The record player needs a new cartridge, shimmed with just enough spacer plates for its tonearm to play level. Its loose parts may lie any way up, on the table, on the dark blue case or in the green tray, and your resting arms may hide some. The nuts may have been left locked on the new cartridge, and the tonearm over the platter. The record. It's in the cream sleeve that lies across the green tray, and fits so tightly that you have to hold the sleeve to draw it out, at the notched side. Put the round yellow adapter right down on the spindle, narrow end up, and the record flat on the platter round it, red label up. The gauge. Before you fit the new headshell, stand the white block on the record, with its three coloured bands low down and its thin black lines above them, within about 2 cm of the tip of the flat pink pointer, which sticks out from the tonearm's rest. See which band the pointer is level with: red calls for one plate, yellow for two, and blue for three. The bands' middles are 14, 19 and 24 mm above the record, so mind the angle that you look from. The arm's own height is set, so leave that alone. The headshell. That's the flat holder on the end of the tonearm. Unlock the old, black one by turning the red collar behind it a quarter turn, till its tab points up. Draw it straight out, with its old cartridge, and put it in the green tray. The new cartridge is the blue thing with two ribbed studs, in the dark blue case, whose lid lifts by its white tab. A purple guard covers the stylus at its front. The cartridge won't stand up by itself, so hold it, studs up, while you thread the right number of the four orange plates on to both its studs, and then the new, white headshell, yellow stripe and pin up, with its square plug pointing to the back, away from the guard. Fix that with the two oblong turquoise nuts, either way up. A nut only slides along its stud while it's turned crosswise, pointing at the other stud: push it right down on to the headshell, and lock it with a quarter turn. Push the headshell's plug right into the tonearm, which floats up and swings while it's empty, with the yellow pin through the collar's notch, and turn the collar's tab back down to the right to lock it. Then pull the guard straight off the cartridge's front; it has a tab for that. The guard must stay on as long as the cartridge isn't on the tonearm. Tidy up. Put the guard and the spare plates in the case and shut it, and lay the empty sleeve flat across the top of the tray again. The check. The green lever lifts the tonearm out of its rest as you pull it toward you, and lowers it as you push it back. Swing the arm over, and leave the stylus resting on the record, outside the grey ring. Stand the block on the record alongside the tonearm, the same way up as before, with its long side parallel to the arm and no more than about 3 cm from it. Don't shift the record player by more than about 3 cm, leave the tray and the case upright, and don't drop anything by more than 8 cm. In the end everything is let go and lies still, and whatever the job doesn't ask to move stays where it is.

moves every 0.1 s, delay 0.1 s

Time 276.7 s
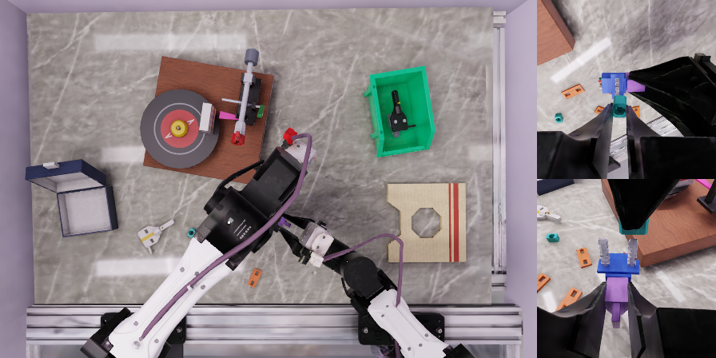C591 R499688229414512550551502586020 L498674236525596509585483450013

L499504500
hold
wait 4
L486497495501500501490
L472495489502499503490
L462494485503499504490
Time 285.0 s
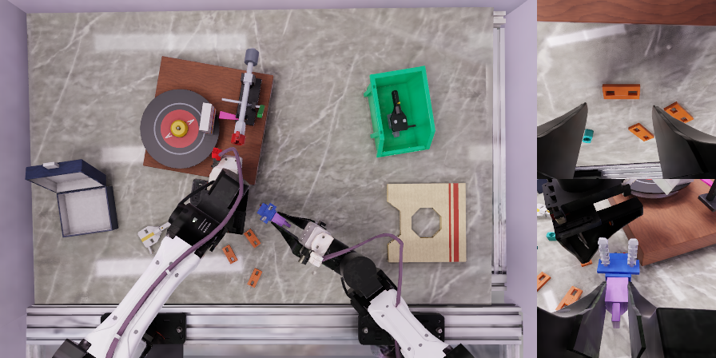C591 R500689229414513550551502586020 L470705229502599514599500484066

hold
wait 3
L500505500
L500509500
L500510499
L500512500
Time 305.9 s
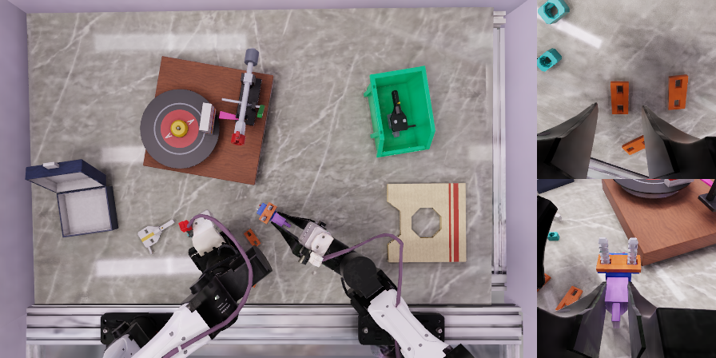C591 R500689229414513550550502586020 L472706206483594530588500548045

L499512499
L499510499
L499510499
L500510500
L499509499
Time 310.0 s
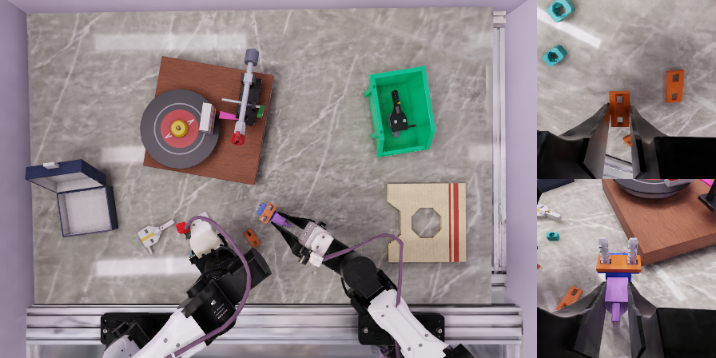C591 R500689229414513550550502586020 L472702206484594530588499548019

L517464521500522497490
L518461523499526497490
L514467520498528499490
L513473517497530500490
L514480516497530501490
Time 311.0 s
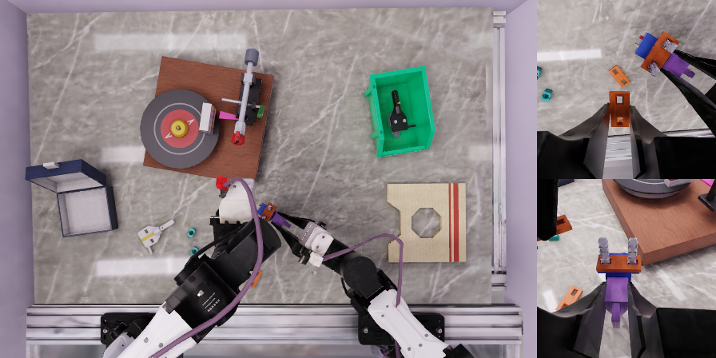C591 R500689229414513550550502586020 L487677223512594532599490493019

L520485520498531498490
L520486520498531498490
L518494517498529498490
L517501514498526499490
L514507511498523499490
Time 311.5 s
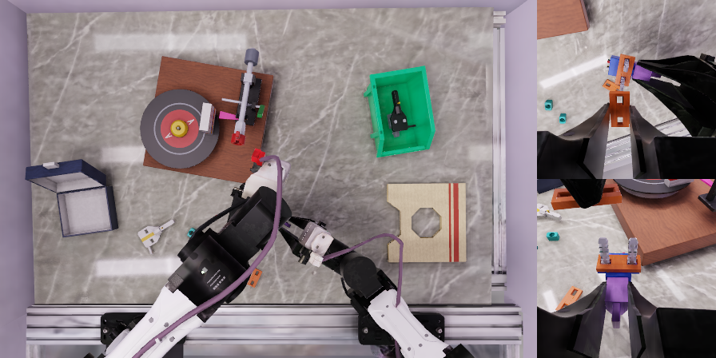C591 R500689229414513550550502586020 L494670232524593526592487463019

L510508507498517499490
L508509505499512499490
L505510503499508499490
L505512503500505499490
L506515504499504499490
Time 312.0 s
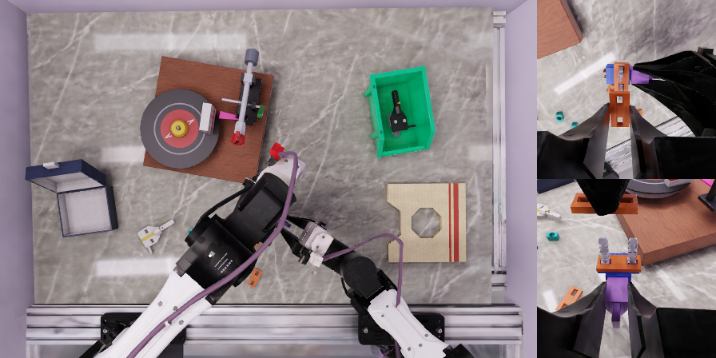C591 R500689229414513550550502586020 L495671233527594522587486452019

L506518504499503499490
L506519504499503499490
L505519504499503499490
L505517504
L505514505
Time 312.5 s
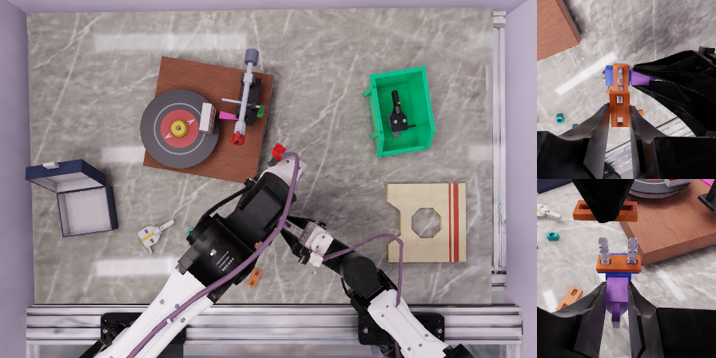C591 R500689229414513550550502586020 L495673233527594521586486451019

L505513504
L504513504
L504513504
L504512503
L503509503
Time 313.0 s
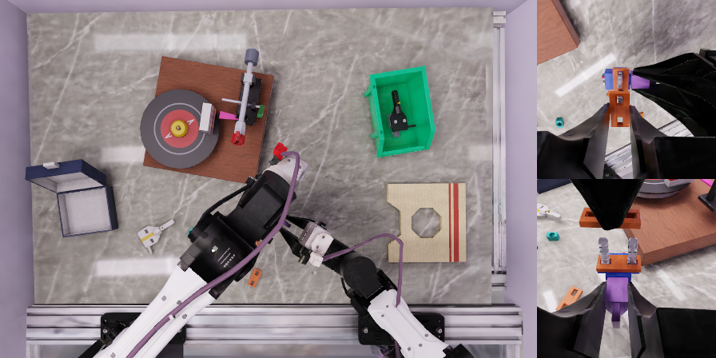C591 R500689229414513550550502586020 L496675233528594520585485450019

L502503501
hold
hold
L499498499
L499499499
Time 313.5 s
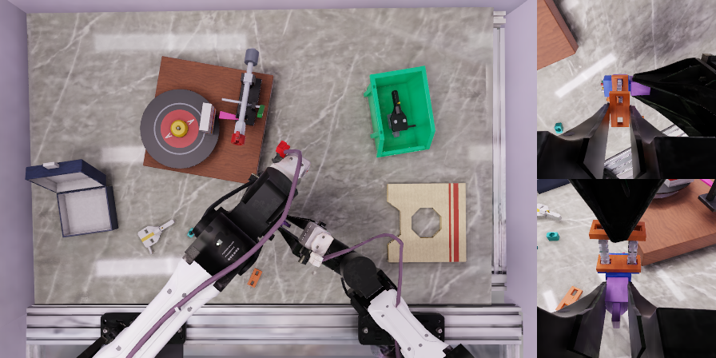C591 R500689229414513550550502586020 L497677234529594520585485449019

L499498499
L499498499
L499498499
L499498499
L499498499
hold
L499499499
L499500499
L500502499
L500502499
L501502499
hold
L502501500
L503500501
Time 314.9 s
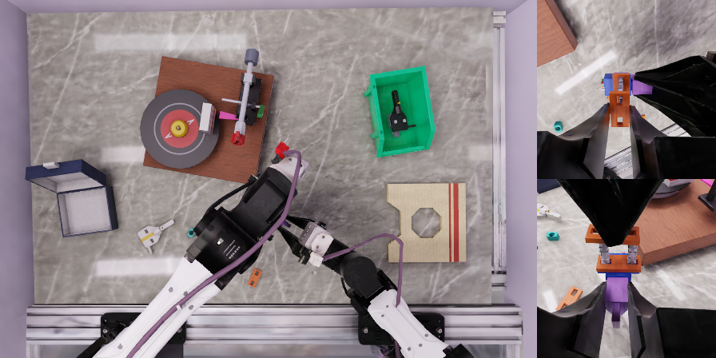C591 R500689229414513550550502586020 L496678233528594519585485449019

L503501501
L502500501
L502500500
L502500500
hold
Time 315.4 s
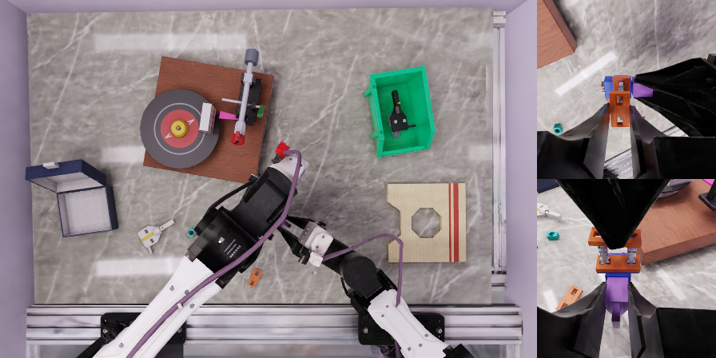C591 R500689228414513550550502586020 L496679234528594519585485449019

hold
hold
hold
hold
hold
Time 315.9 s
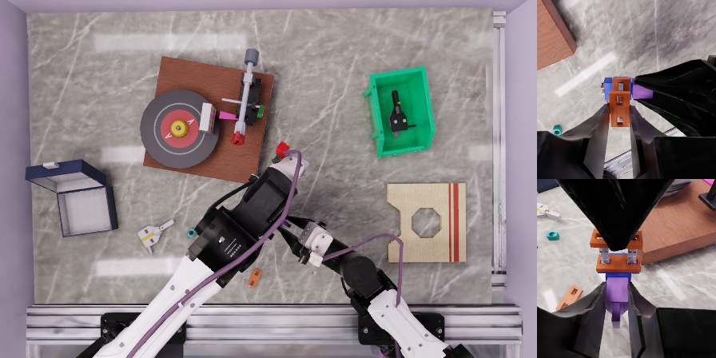C591 R500689228414513550550502586020 L496679234528594519585485449019

L500498500
L500498500
L500498500
hold
hold
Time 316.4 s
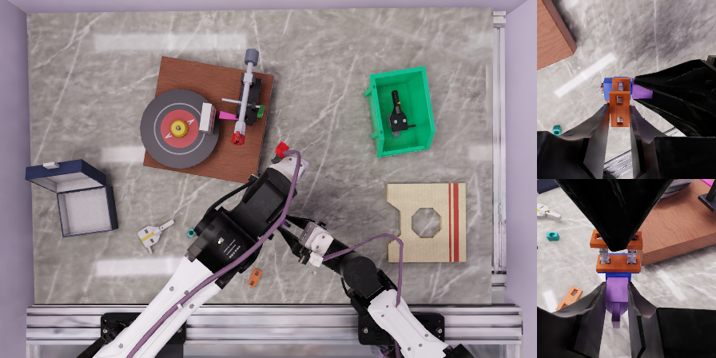C591 R499688229414512550550502586020 L496679234529594519585485449019

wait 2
L501502499
L501504499
L501507499
L501508499
L501510499
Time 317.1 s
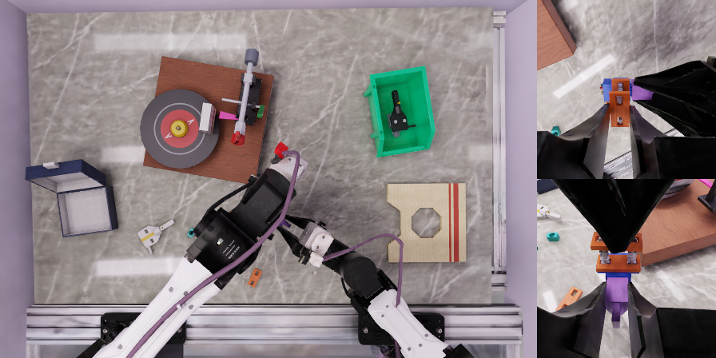C591 R499688229414512550550502586020 L497680234529594520585484450019

L501510499
L502510498
L502511498
L502511499
L502511499
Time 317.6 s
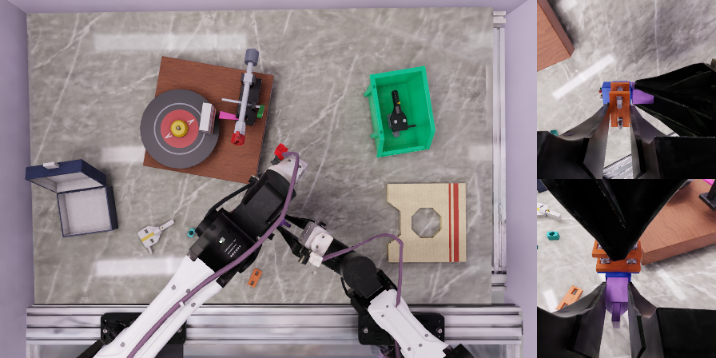C591 R500689228414513550550502586020 L497682233530593520585484450019

L502509499
L501507499
L501505499
L501504499
L501504500
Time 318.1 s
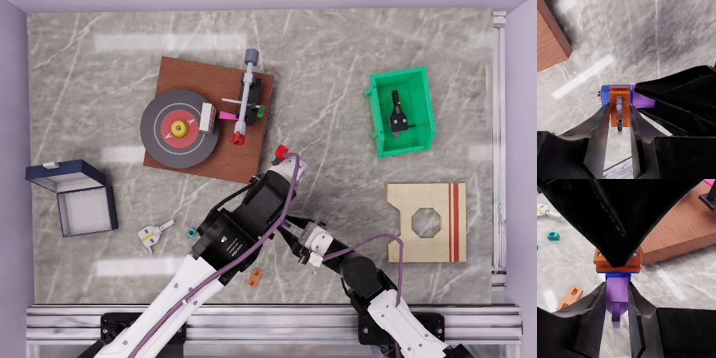C591 R499689228414513550550502586020 L497684233530593520585484450019

L501504499
L501504500
L501503500
L500503500
L500503500
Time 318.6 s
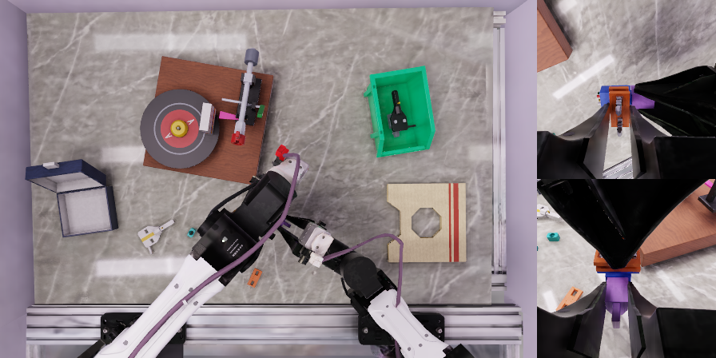C591 R499688229414512550550502586020 L497684233529593520585484449019

L500503500
L500503500
L500503500
L500503500
L500503500499500501514
L500503500499500501510
L500503500499500501509
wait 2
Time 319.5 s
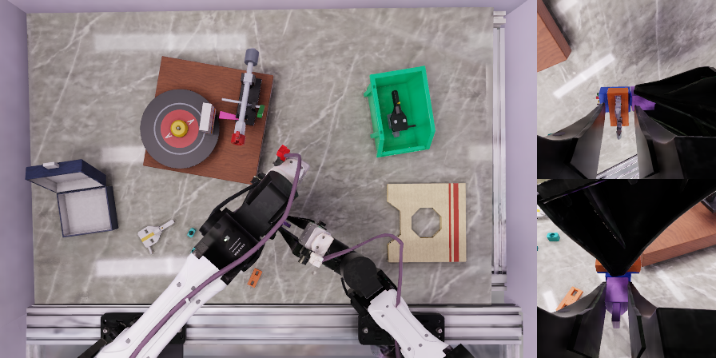C591 R499688229414512550550502586020 L497685233529594519585485449029

L500498500
L499493501
L498489501
L498484502
L499480504
L499479505
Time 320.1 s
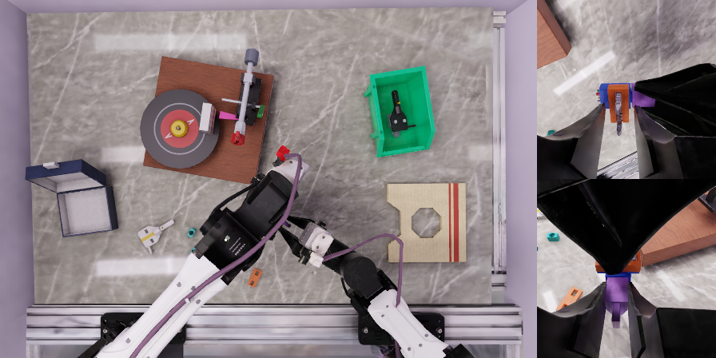C591 R499688229414512550550502586020 L497684233528594519585485449029

L497480504
L496482504
L495483503
L495478504502500498500
L496474503504501496500
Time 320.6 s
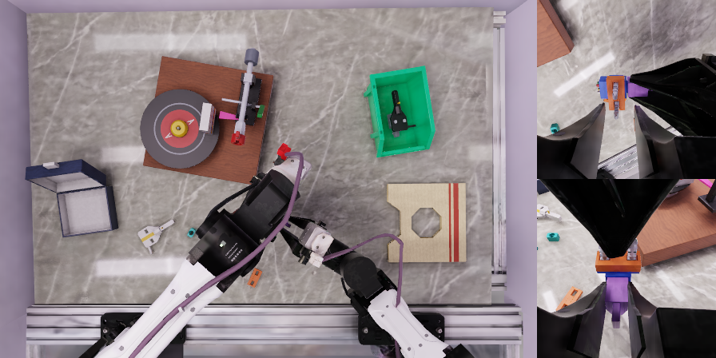C591 R499688229414512550550502586020 L497678233529594519585485449029

L492464497507500494500
L488451492510500493500
L481449481513499493500
L474455470514498494500
L470470465512497497500
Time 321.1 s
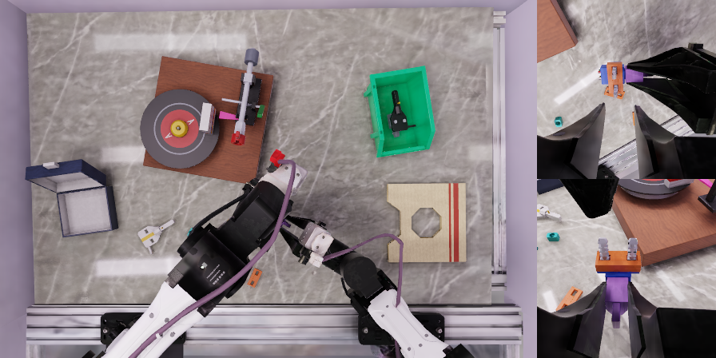C591 R499688229414512550550502586020 L494668230533591525584484448029

L475486464512497498515
L480497467513495498515
L481505469513494498512
L484507470514493496500
L488507473516492494500
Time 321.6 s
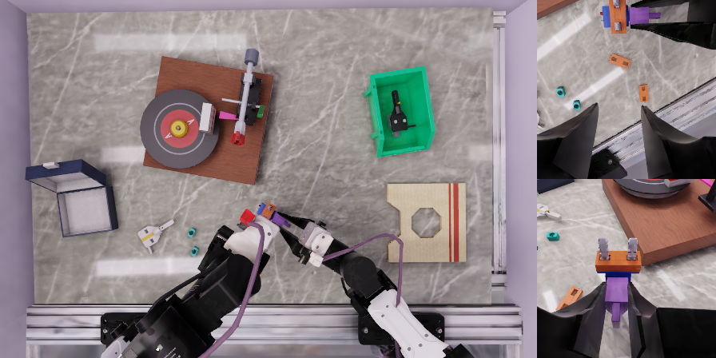C591 R499689229414512550550502586020 L483667211531588536584492447044

L490509474516491493500
L497512475517491492500
L503515477518489490500
L508518480518488489500
L514522487516488489500
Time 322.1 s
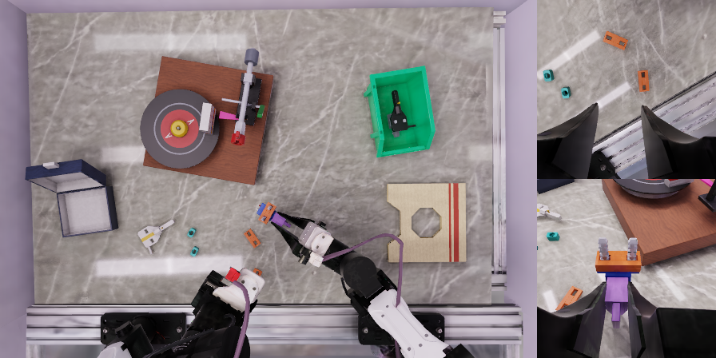C591 R499689229414512550550502586020 L480675196533582548584497446044

L519524496515487488500
L522526501514487487500
L522530505511489489500
L520530507509490491500
L518526509507491492500
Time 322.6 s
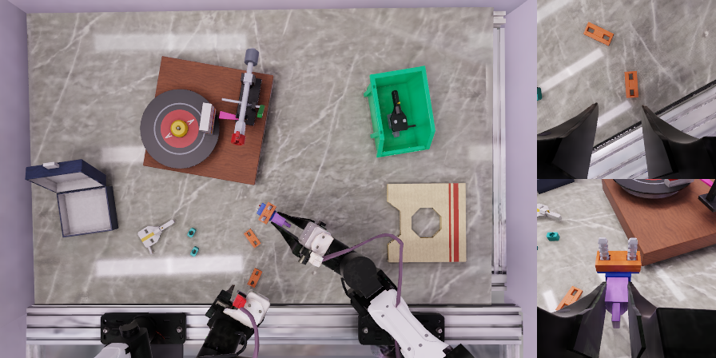C591 R499689229414512550550502586020 L484689189533574559587500451044

L516521508507493492500
L513516508505495493500
L510512508504496495500
L507510508503496497500
L504509507503496498500
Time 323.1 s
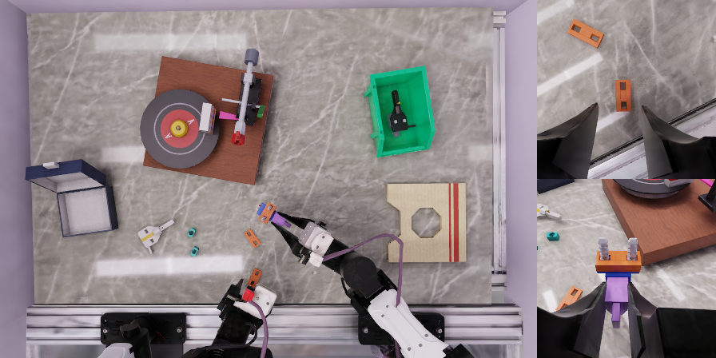C591 R499689229414512550550502586020 L488699190533572562589499454044

L501509507502496498500
L500508507502496499500
L500507506502496499500
L500508506502496500500
L499506506502497499500
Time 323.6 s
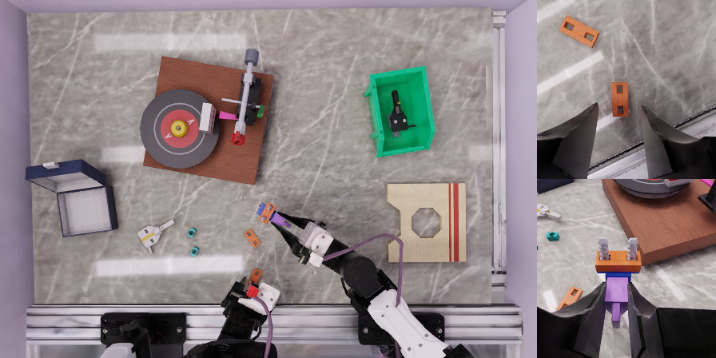C591 R499689229414512550550502586020 L489702190531573561589501454044

L499503507502497498500
L499501506502497498500
L499499506502497498500
L499499506502497498500
L499499506502497498500
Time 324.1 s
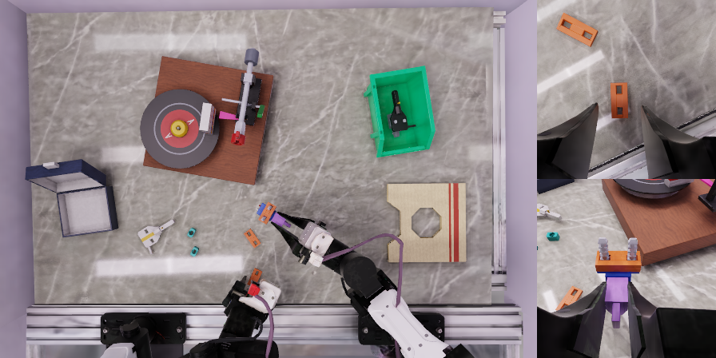C591 R499689229414512550550502586020 L489703190531573561589501454044

L499500506502497499500
L498500505502498499500
L498499504
L498500503
hold
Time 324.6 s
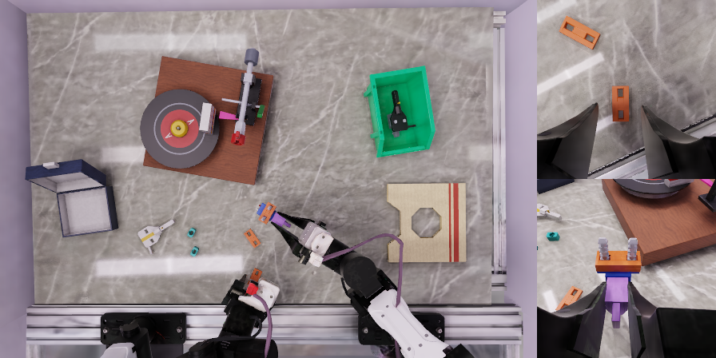C591 R499689229414512550550502586020 L489704191530571563590501456044

L501498500
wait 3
L501504500
L501508500500499500500
L501509500
L501512500
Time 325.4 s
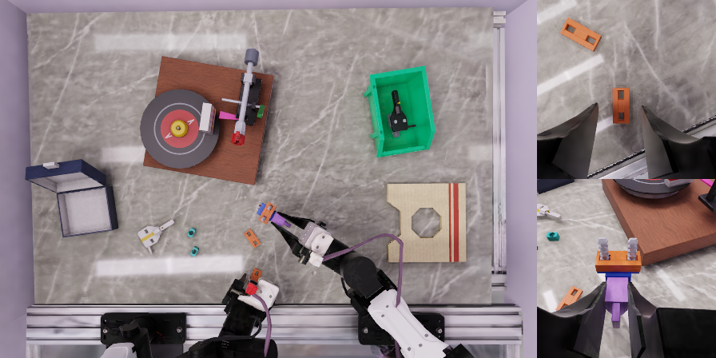C591 R499689229414513550550502586020 L489704191531571564590500456044

L500512500
L500513500
L500510500
L501510500
L501510500
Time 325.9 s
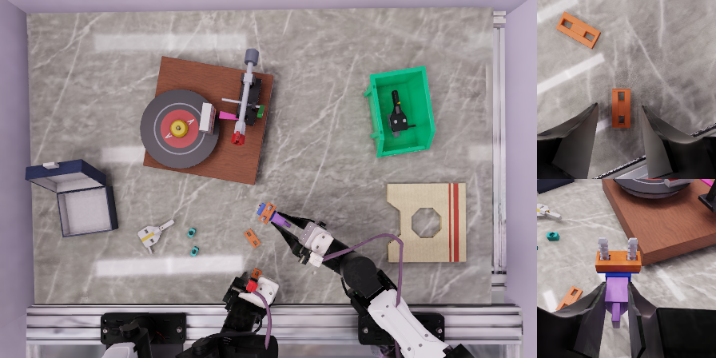C591 R499689229414513550550502586020 L489707191530571564590500457044

L501509499
L499508499
L500505499
L500504500
L499504500
